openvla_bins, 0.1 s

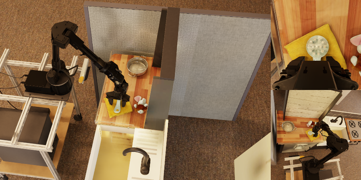R -74 54 1404, -5 57 82, 99 15 -5, 41. Camera 1209, 0 -57 -82

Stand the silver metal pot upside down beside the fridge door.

129 126 126 128 128 128 192
